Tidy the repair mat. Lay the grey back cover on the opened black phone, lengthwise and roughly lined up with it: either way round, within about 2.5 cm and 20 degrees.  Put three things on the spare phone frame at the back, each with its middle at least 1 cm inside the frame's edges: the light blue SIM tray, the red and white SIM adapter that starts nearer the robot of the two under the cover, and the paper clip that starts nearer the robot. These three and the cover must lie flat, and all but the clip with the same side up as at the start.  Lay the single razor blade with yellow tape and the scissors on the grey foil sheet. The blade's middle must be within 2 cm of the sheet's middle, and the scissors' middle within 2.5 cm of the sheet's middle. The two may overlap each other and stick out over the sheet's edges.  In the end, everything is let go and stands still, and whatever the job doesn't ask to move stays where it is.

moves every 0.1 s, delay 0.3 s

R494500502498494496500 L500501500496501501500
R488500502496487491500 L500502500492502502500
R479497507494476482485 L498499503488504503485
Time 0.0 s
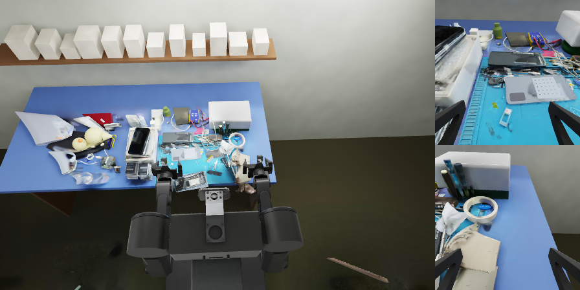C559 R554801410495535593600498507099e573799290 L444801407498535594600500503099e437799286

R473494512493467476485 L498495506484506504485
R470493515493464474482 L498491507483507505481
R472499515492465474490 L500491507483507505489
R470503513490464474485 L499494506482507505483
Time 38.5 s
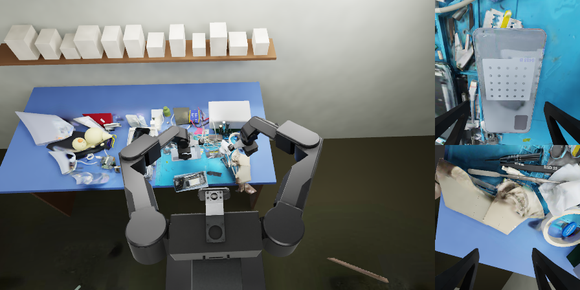C559 R543798419500600500457500591060e591712380 L463817428499600507512507401088e421730376

L502507499
L502509498
L503508499
L503506499
L501506500
L501507500
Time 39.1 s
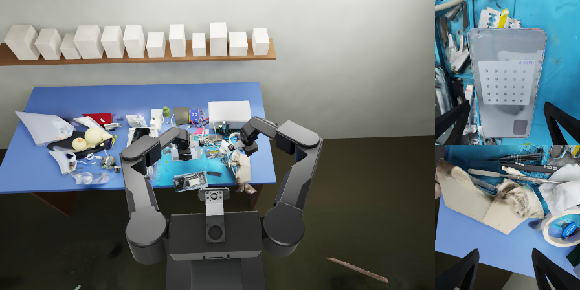C559 R543798419500600500457500591060e591712380 L463819428499600506511507401088e421732376

L500505500
L501502499
hold
hold
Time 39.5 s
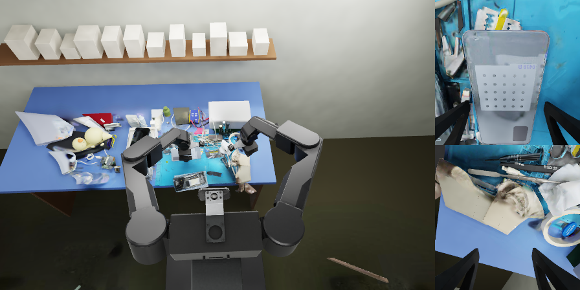C559 R543798419500600500457500591060e591712380 L463821428499600507512507401088e422732376

L502501500
L501503500
L501503500500501500495
L501502500500500500495
L501503500500500500492
L500502501500499500492
L500502501500499500492
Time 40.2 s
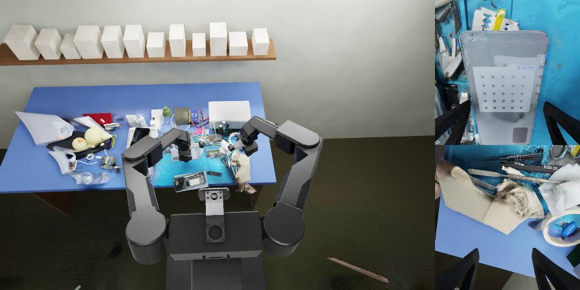C559 R543798419500600500457500591060e591712380 L463822427500600506510506401085e422733376

L499502502500498500492
L499502503501498500492
L499502503501498500492
L499502502500498500495
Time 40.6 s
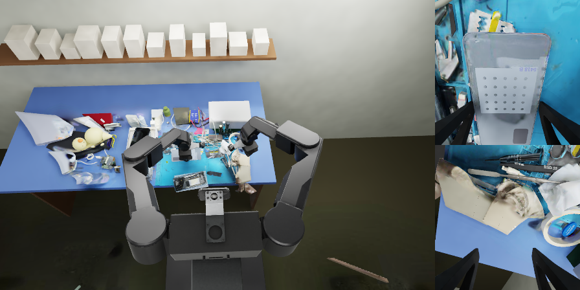C559 R543798419500600500457500591060e591712380 L464822427500600505509505401074e423733376

L499502502501498500495
L499493501500498500506
L499485500
L504476483499498499500
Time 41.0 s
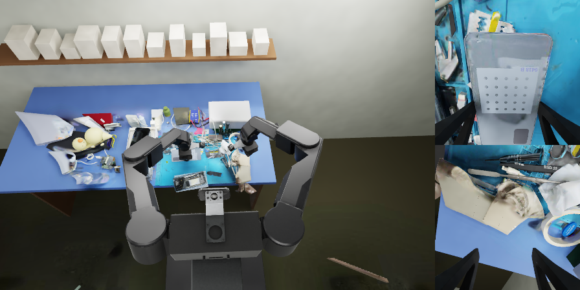C559 R543798419500600500457500591060e591712380 L464822427500600505509505401073e422733376

L506470468499497498500
L510476461500500497500
L514488460500501497500
L516494459498502496500
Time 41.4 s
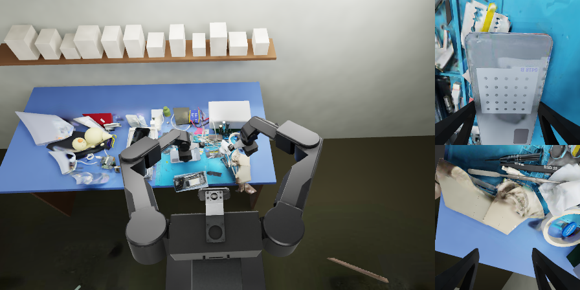C559 R543798419500600500457500591060e591712380 L462817421496600503517504402073e417732373

L514498456497501496500
L509496458498499497500
L509495459498500497500
L511496462498501497500
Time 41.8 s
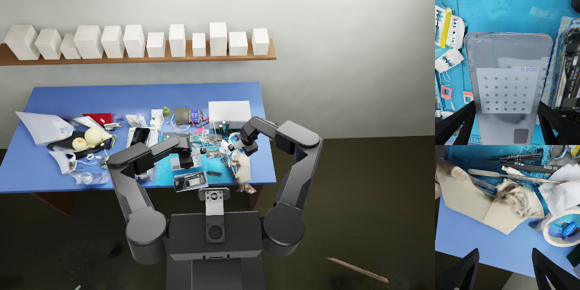C559 R543798419500600500457500591060e591712380 L466815408497600503520504402073e408733368

L510497467498501497500
L507497472
L504497477499500499500
L504497481
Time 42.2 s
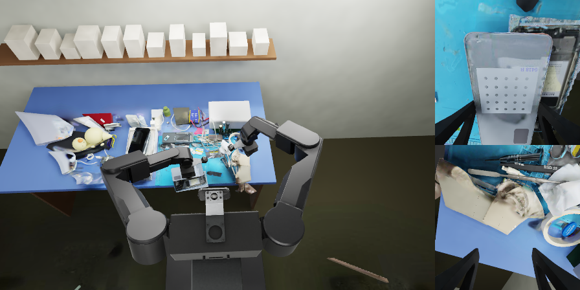C559 R543798419500600500457500591060e591712380 L469815395499600501523501403073e403736364

L504497486e498494501
L502500491e499492503
L498502496
L500501500
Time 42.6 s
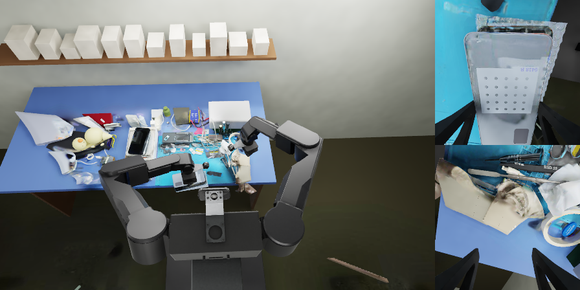C559 R543798419500600500457500591060e591712380 L470816388500600500524500403073e402738363

L500502500
L500503500
L499505501e502496503
L497504502e502494503
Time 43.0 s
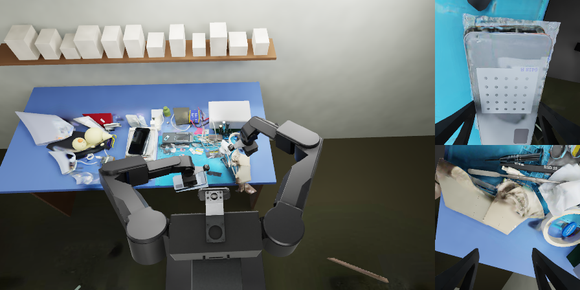C559 R543798419500600500457500591060e591712380 L470817387500600500523500403073e402737363

L497501502
L500497505
L501497504
L501497504
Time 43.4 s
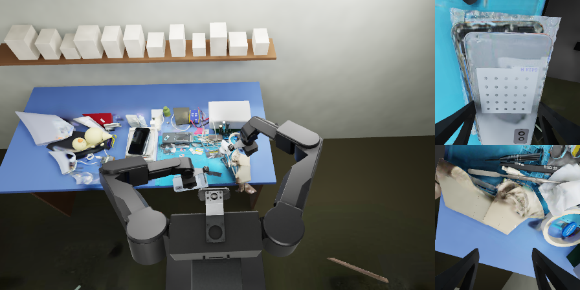C559 R543798419500600500457500591060e591712380 L470820386499600499523499403073e403737364

L501498503
L500499502
hold
hold
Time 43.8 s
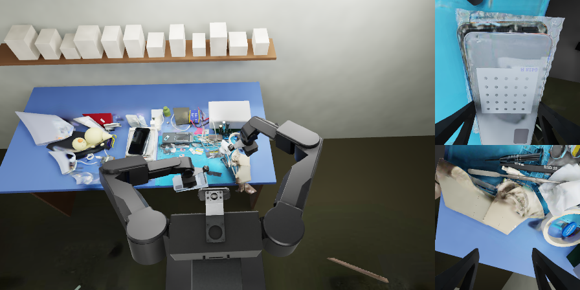C559 R543798419500600500457500591060e591712380 L470819387499600500523500403073e403737364

L500499500500499499514
L500499500500499499511
L500500500500500500506
L499500500
